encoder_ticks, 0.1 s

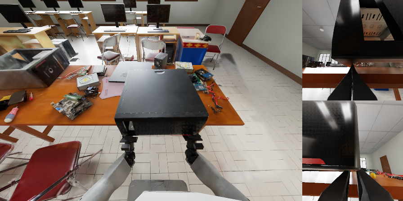R joints 14 -30 29 98 24 55 -57, 436 -192 35, 66 3 75, 1 -100 2, 15. L joints -14 32 -31 -97 -21 -54 -59, 433 201 11, 71 0 71, 0 -100 0, 0. Torso joints -430. Base. Head 0 50. Camera 158 62 581, 65 0 -76, 1 -100 0
2205,1712,2375,3165,2319,2674,1400,15,1890,2407,1693,944,1811,1431,1373,0,-430,0,0,2048,2048,2613

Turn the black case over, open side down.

2199,1709,2389,3156,2315,2674,1380,0,1901,2407,1689,946,1805,1428,1368,0,-434,0,0,2048,2048,2613
